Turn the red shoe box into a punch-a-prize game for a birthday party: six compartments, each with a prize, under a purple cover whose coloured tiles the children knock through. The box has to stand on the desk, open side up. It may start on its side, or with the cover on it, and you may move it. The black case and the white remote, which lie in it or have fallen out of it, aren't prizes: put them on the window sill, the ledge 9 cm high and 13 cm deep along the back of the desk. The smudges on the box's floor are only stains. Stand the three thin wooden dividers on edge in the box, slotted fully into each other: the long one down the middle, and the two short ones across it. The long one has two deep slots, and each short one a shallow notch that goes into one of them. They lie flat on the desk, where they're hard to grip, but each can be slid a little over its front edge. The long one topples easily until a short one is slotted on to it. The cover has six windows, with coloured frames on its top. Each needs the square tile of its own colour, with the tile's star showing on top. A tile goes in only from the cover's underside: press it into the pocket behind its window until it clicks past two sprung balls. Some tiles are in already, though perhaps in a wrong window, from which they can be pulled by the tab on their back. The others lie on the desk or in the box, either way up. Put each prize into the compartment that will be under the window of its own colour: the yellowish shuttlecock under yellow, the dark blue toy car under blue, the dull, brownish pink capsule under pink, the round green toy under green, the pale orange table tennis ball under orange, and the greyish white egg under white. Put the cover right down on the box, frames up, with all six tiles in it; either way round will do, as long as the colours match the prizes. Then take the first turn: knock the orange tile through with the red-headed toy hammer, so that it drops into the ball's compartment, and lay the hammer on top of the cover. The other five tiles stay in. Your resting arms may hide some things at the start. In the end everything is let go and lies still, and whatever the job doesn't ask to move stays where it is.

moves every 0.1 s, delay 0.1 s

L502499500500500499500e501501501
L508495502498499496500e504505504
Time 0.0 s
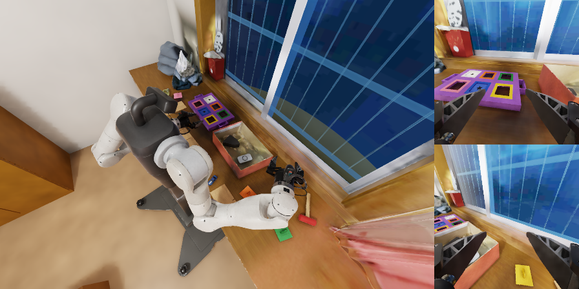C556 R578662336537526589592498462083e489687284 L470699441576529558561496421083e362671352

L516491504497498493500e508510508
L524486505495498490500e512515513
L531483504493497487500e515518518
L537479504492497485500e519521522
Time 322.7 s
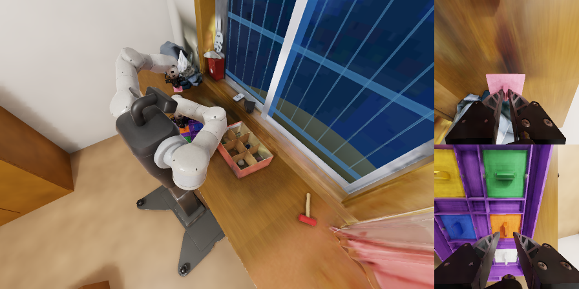C556 R439718440494598520403499477029e499636373 L420702531491593537403500477008e390606445

R500485500
R500484499
R500485500
R500491500e500490502
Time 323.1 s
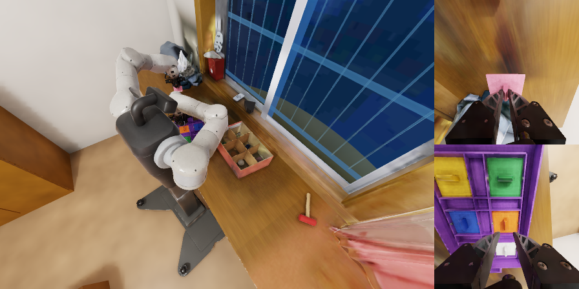C556 R439713440494598521403499477029e500633374 L420702531491593537403500477008e390606445

R500497500e499493502
hold
hold
hold
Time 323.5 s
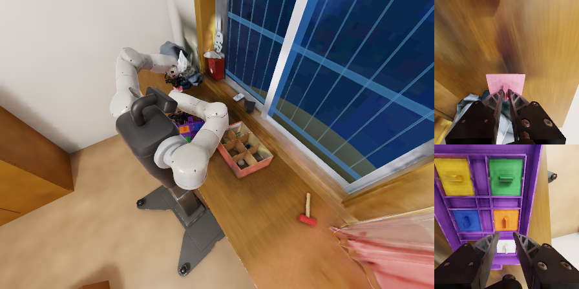C556 R439711440494598521403499476029e501630374 L420702531491593537403500477008e390606445

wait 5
R504501501e501499500
R517502506502503499500e508496498
R538503514504506499500e518491495
R557503520507508499500e527486491
R575501524510510498500e534481486
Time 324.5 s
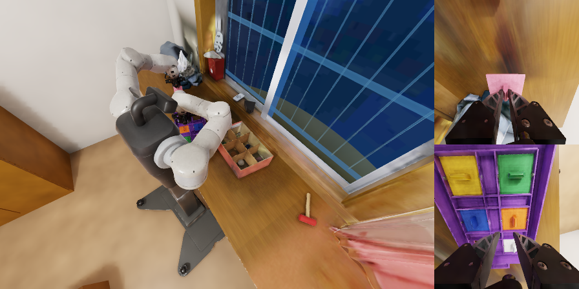C556 R448712444495597525402500482029e505628372 L420702531491593537403500477008e390606445

R588496524512511498500e539477481
R599489524514511499500e542472475
R607480520516510499500e543468468
R611470513518508499500e542466461
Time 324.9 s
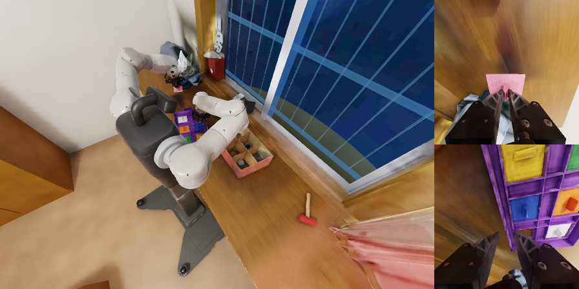C556 R489708455500589546400501498029e522617361 L420702531491593537403500477008e390606445

R609462503519506499500e540465454
R604455493519503500500e535465449
R594451482519501501500e530467444
R582449472518499501500e525471441
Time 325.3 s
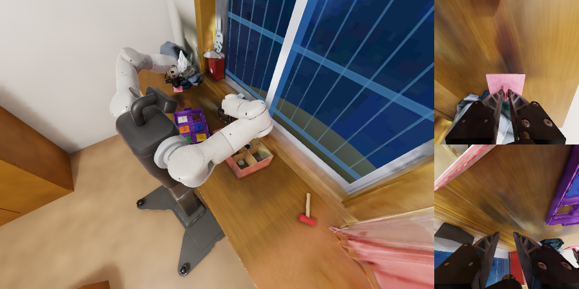C556 R525693455501575567400499503029e536605345 L420702531491593537403500477008e390606445

R566451464517496501500e519476440
R552453459516495501500e513481441
R539459456515494502500e509487444
R525465458513493502500e505492449
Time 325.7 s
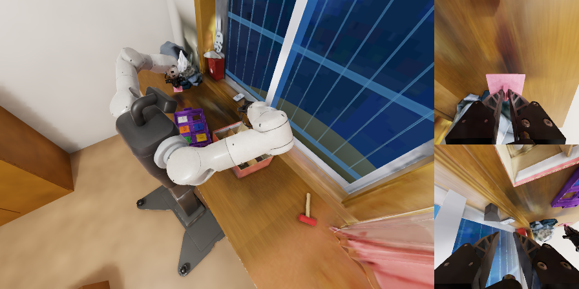C556 R549673441494555583400496495029e543596322 L420702531491593537403500477008e390606445

R516472461511494501500e502495457
R508477467510495501500e500498465
R504485475507496501500e500500474
R501492485503497501500e500501485
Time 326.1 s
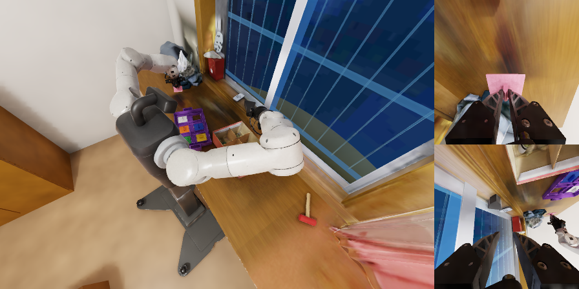C556 R555662426485542590401495486029e544594305 L420702531491593537403500477008e390606445

R501497494e500500494
R501499498
hold
hold
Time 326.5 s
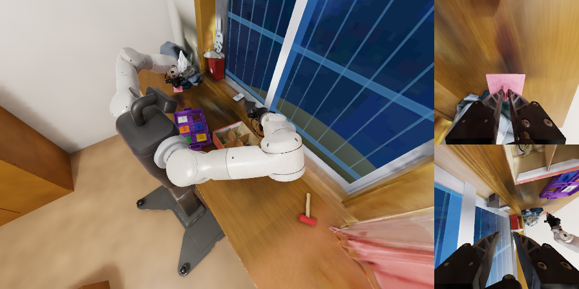C556 R555660424483540590401495484029e544594302 L420702531491593537403500477008e391606445

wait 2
L509500497500501499493e503498500
L533502488500503497493e511494501
L564505473500504494493e522488501
L582509455499505493493e531482500
L583513438497505494493e538478497
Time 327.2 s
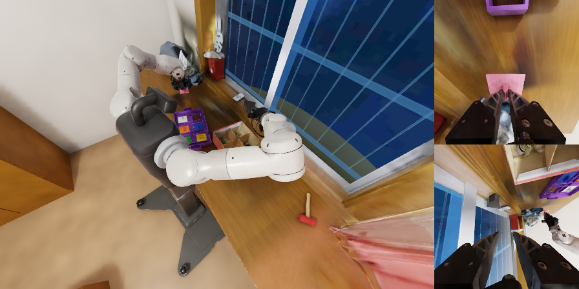C556 R555660424483540590401495484029e544594302 L437703524498593537402507479008e397602445

L571516426497503496493e541476494
L550518421498501499493e542476490
L526519422498499504493e541477487
L505517430499498507493e538480485
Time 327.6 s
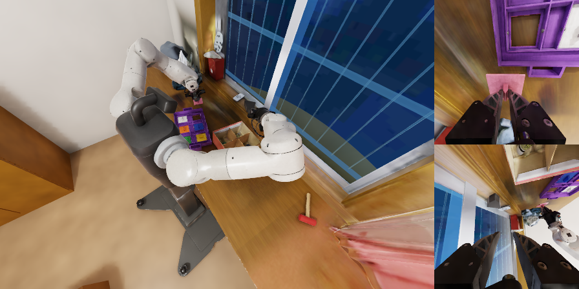C556 R555660424483540590401495484029e544594302 L464710491502594535403510480008e414592441

L490512444501497508493e532483484
L483508459502497508493e524487487
L487504476502498505493e514492491
L494501491e505496496
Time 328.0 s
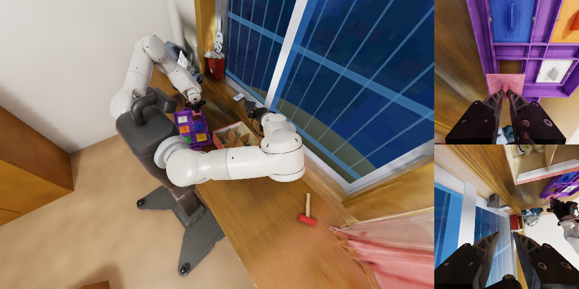C556 R555660424483540590401495484029e544594302 L460714475493593536403502476008e425587437

L498499499
hold
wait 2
L500511498
L500519496
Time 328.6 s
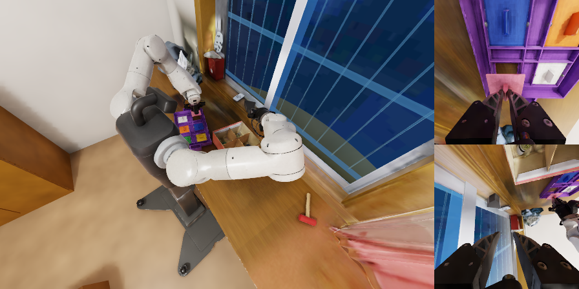C556 R555660424483540590401495484029e544594302 L460715474492592537403501476008e426588437

L499521495
L501512498
L501510499
L502510500
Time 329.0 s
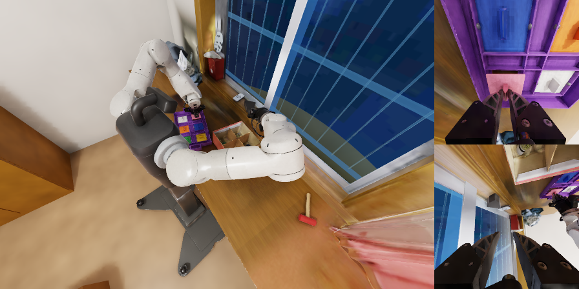C556 R555660424483540590401495484029e544594302 L459721472491593537403501476008e428591438

L501510500
L501506500
L500506499
L500508499
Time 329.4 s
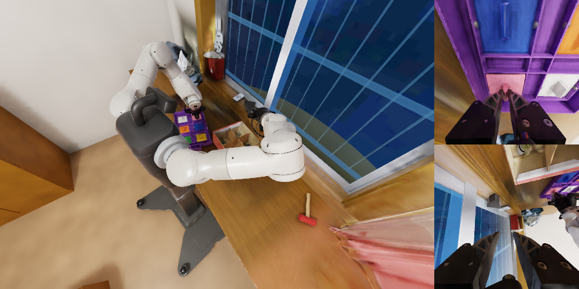C556 R555660424483540590401495484029e544594302 L460724472492592537403501476008e430594439

L500509499
L500508500
L501505500
L500504499
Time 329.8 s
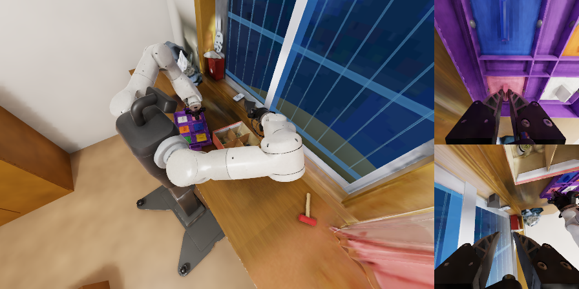C556 R555660424483540590401495484029e544594302 L460726472491592537403501475007e430596439

L500504499
L500504498
L500504498
L499504498
L499504498
L499504498
L499503498
L499503498
L500504498
L500504498
L499504498
L499504498
L499502498499501500523
L499500498499501500523
L499485499499500500517
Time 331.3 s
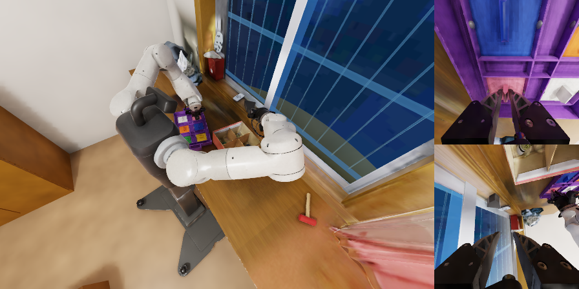C556 R555660424483540590401495484029e544594302 L459726472492593537403501476027e430594438

L500471500
L501458501501500500540
L499452499500500500540
L500470500500500500540
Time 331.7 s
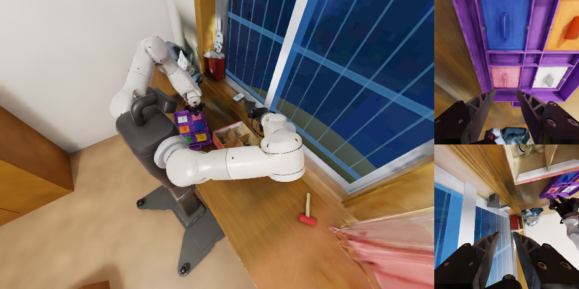C556 R555660424483540590401495484029e544594302 L459714472491593537403501476051e427587436

L500491500500500500521
L498502498499500500509
hold
hold
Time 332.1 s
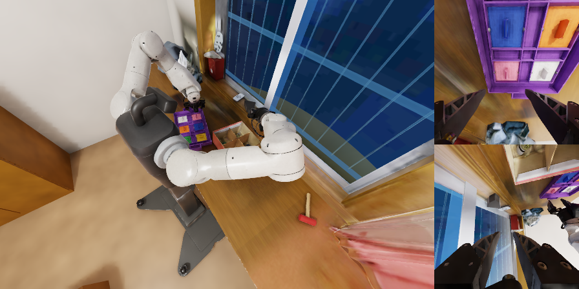C556 R555660424483540590401495484029e544594302 L460709472492593537403501476081e424582434

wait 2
L503500496e502500499
L513500484499500498500e506498497
L525500466497499495500e510497494
L532501450496499493500e514496492
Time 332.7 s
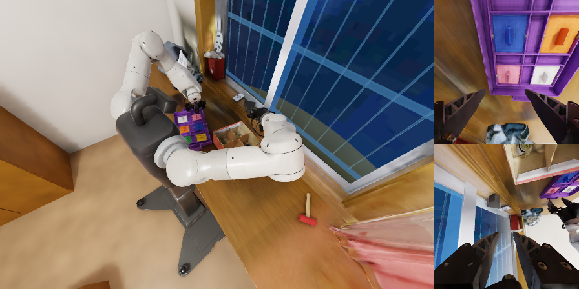C556 R555660424483540590401495484029e544594302 L464709466495594535403504474081e426581433

L533500437495500493500e517495489
L529499427494500494500e519494487
L521497422494500496500e520494485
L510497420495501499500e521494484
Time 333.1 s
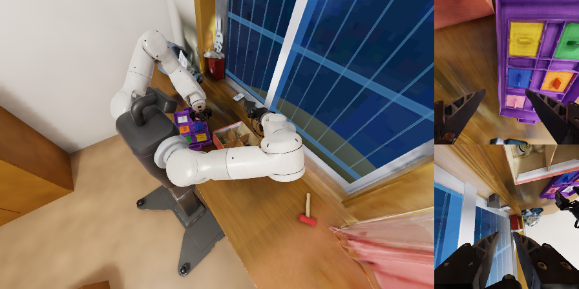C556 R555660424483540590401495484029e544594302 L476708438503596527405511472081e433579428

L498496423496501501500e521495483
L486496429497502503500e519496483
L478495439499503505500e518496483
L474495450500503506500e516497484
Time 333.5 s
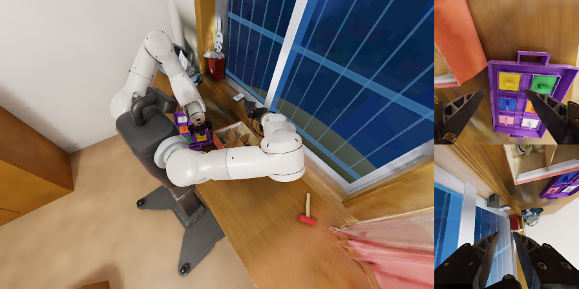C556 R555660424483540590401495484029e544594302 L472707409500597523404506472081e441578422

L474495462501503506500e513498487
L478496474502503505500e510499490
L486498485501503503500e506500494
L494499494e502500498
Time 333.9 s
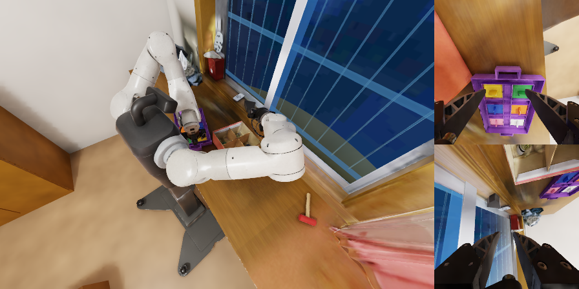C556 R555660424483540590401495484029e544594302 L464705398494597525403501475081e445577418

hold
hold
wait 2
L501509501499500504500
L502518503498500509500
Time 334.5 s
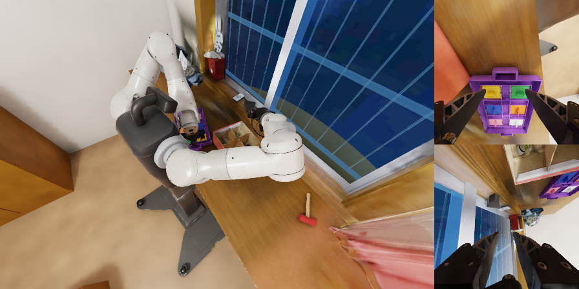C556 R555660424483540590401495484029e544594302 L463705397493597525403499476081e446578416

L505528505497500512500e531515480
L507532506497500514500e534521479
L506528506499500508500
L505524502
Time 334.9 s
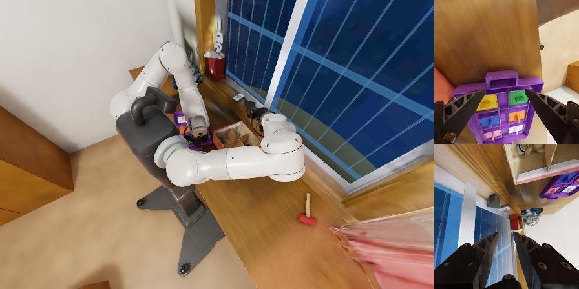C556 R555660424483540590401495484029e544594302 L465717399476595521405481477081e456584411

L496514499
L491505498
L492502498501499496500
L496503499502499491500
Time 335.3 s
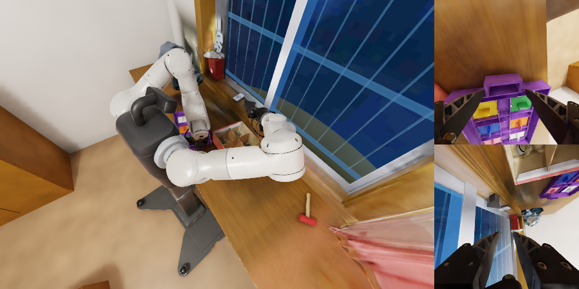C556 R555660424483540590401495484029e544594302 L463721399479595522404484476081e459589413

L497507499503500488500
L497510499503500487500e503509503
L496512499501500494500e508507495
L498511501
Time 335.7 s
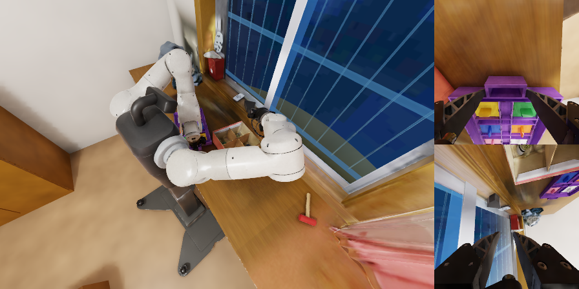C556 R555660424483540590401495484029e544594302 L463724399494597525403500476081e459591415

L502509501
L502508501
L502507501
L501505504
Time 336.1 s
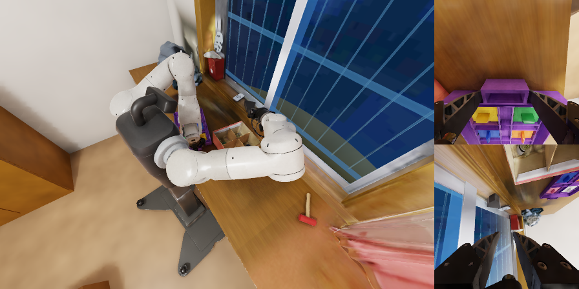C556 R555660424483540590401495484029e544594302 L463727399493597525403500476081e460593414

L500503506
L499502506
L499501503500500500460
L500500502500500500460
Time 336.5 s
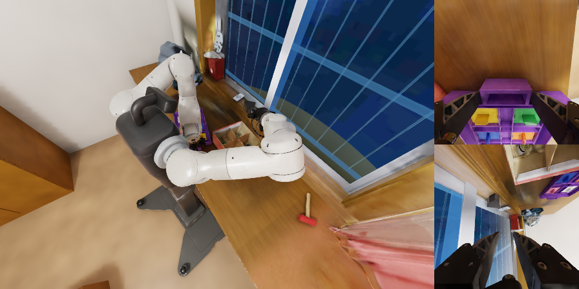C556 R555660424483540590401495484029e544594302 L463728400493597525403500476079e460594414

L500500501500500500460
L500500501500500499460
L500500501500500499460
hold
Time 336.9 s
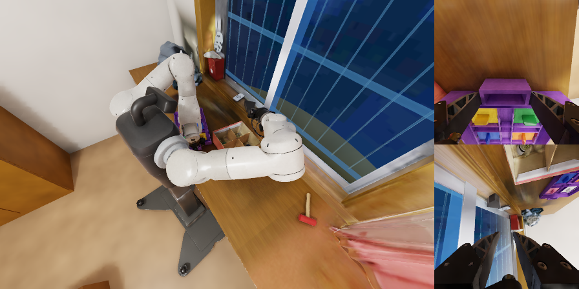C556 R555660424483540590401495484029e544594302 L463728401494597525403500477076e460594415

hold
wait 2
L501497500
L501493500
L500487500
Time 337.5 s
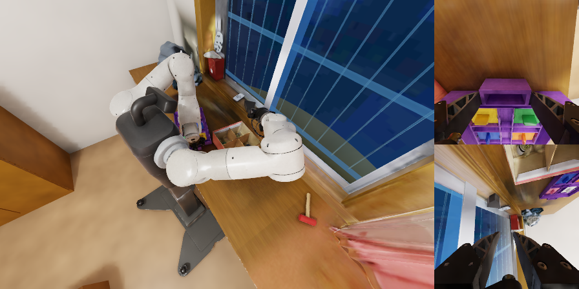C556 R555660424483540590401495484029e544594302 L463727401494597525403500476076e460593415

L500483500
L500478500
L500474500
L500468500e483467488
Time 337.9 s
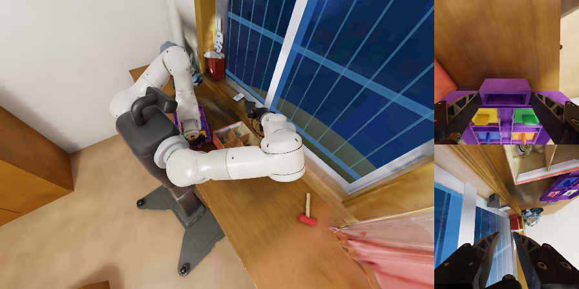C556 R555660424483540590401495484029e544594302 L463720401494597525403500476076e456585414

L500463500e478463485
L501477501
L501493500
hold
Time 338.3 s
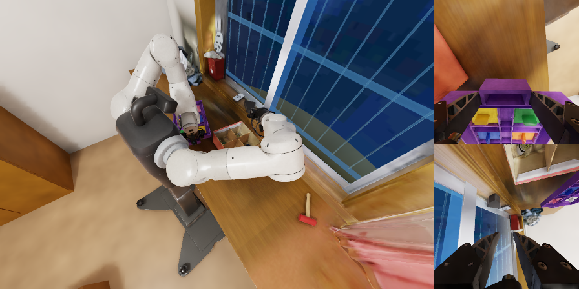C556 R555660424483540590401495484029e544594302 L463709401494597525403501476076e449575410

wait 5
L498499502501499502490e499500500
L493496508501497504490e496498502
L488492516502495506490e490494505
L482486524503492509490e485492507
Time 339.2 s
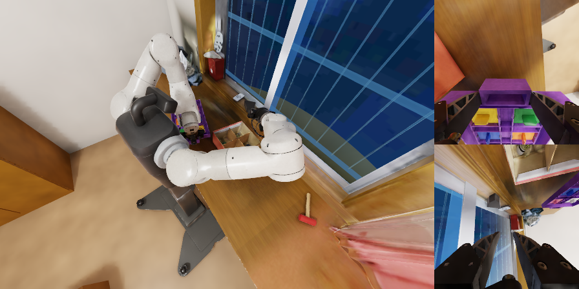C556 R555660424483540590401495484029e544594302 L460708404487596526404495473076e447574411

L478481527503490511490e482491508
L475478527503488511490e479490508
L473476525503486512490e479491508
L472475521503486512490e479492508
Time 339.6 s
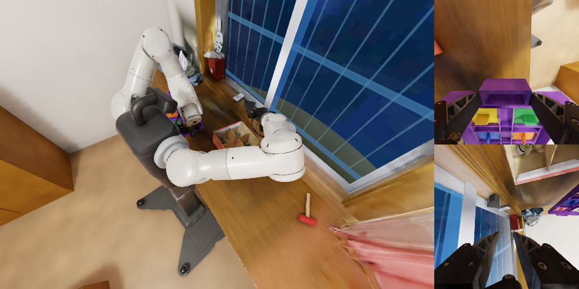C556 R555660424483540590401495484029e544594302 L450700412469591526411481460076e441571414

L475475517502486510490e480493507
L478478511501488509490e482494505
L484483508501490506490e486496504
L491490505500494503490e491497503
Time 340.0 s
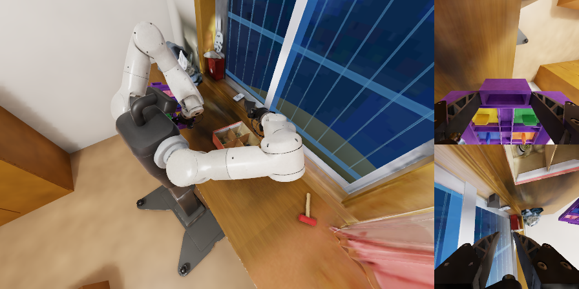C556 R555660424483540590401495484029e544594302 L439691418451585521423469444076e433568416

L497496503e496499501
hold
hold
hold
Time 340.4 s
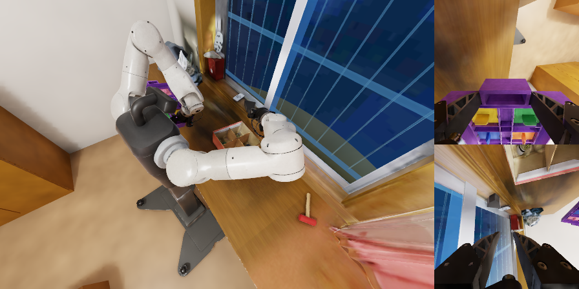C556 R555660424483540590401495484029e544594302 L437689419449584519426468441076e431567417

hold
L506498499500497498490e498499500
L523492494497491494490e491496500
L547481489492483487490e482492500
L572465485487477478490e473489499
L592444483482475471490e466488499
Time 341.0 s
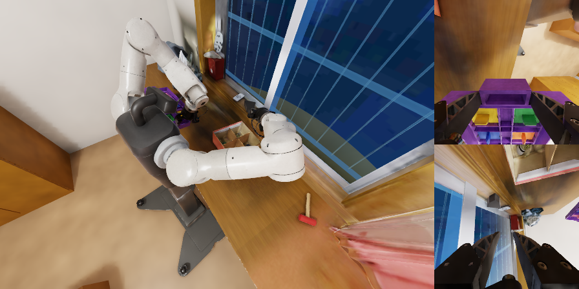C556 R555660424483540590401495484029e544594302 L450684415458591502434471431076e426566417

L604419483478477466490e463490498
L604393485476481462490e462492498
L592371487475486459490e462494497
L571360490477492459490e464496496
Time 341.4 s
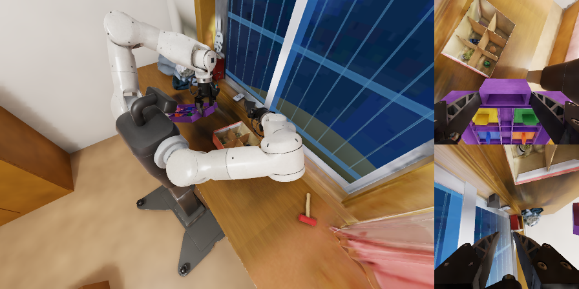C556 R555660424483540590401495484029e544594302 L494641405517590460444475421076e410562416

L546365493481496464490e470498497
L525388495486499471490e477500498
L510430498492500481490e486500499
L503472499498500492490e494500499
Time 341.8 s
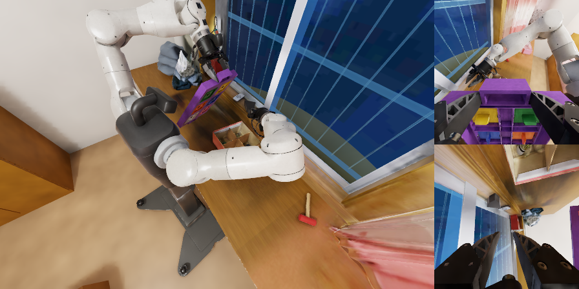C556 R555660424483540590401495484029e544594302 L507597403551565444437483424076e400561415

L501495499
hold
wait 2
L499498500495500498490e498504506
L498492505482499493490e489515520
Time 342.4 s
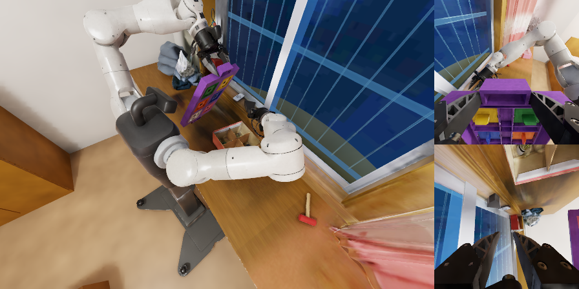C556 R555660424483540590401495484029e544594302 L507595403553563443437484424076e397564418

L497486516468496487490e478530534
L495483530459491484490e471542540
L492483538457489484490e468547535
L490487540463489486490e472543525
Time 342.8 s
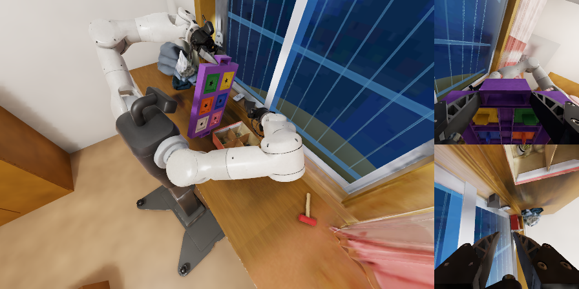C556 R555660424483540590401495484029e544594302 L506588412567520429438462431076e389573427

L492494530476492491490e481529514
L497499512490497497490e492512505
hold
hold
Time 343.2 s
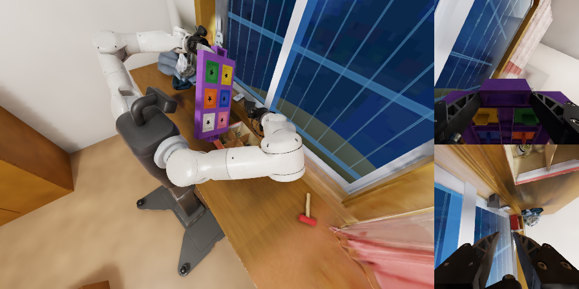C556 R555660424483540590401495484029e544594302 L503586422574493433439450438076e383584433

hold
hold
hold
R496502497500499501500e500500499
R486507486499495503500e499497495
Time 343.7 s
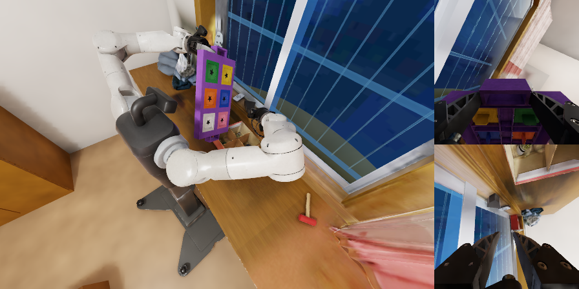C556 R555660424483540590401495484029e544594302 L503585421574493433439450438076e383584433

R472514471498491506500e497494491
R461517457497488510500e495492486
R451517444496485514500e494491482
R446512435497484516500e492490480
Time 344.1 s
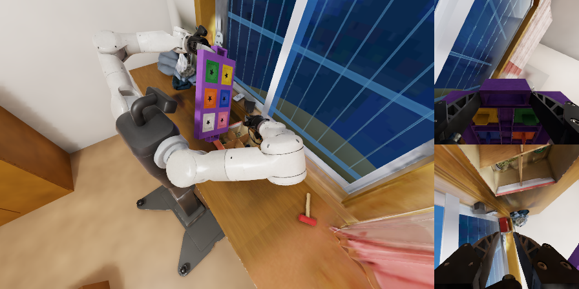C556 R542666410465539585406484469029e543592298 L503585421574493433439450438076e383584433

R442504431499485518500e491490478
R442496431501486519500e490491478
R444488435502487520500e490493478
R451483442503489518500e491495480
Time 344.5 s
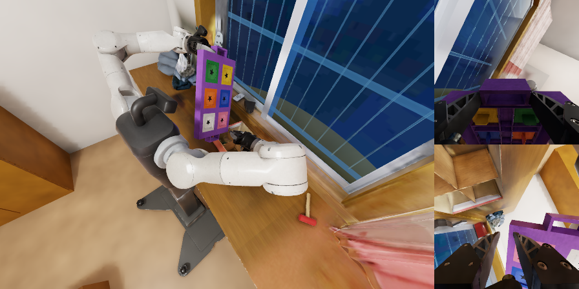C556 R518666383438527574423461449029e539589289 L503585421574493433439450438076e383584433

R459480452505492516500e492496483
R469482465505495512500e494497487
R481488479503497508500e496499492
R493495492501499503500e498500496
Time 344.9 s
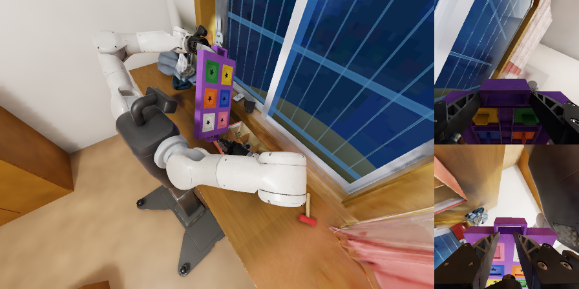C556 R503659365427509567438451439029e537587283 L503585421574493433439450438076e383584433

R499499499
hold
hold
hold
R500499502500496503540
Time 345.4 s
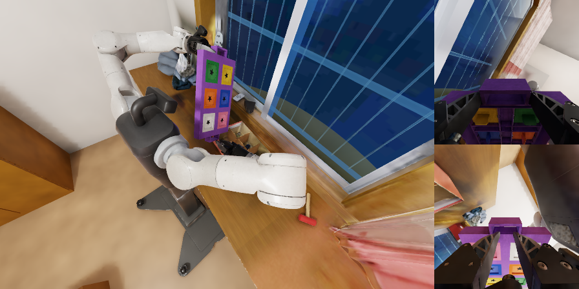C556 R502658364426507567439450438029e537588283 L503585421574493433439450438076e383584433

R502498504500493505540
R505498508501490507540
R505498509502489509521
R504500506501494506509e510521505
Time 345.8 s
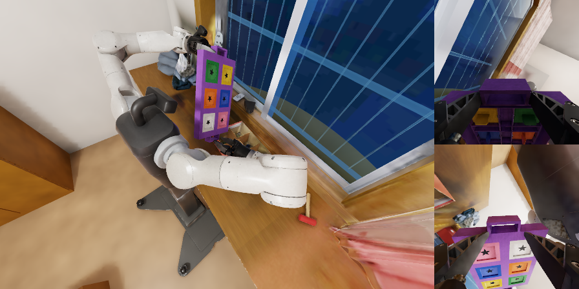C556 R502657365418500558451446432077e540593285 L503585421574493433439450438076e383584433

R502502502e503510498
R497503504
R492504508
R488504508
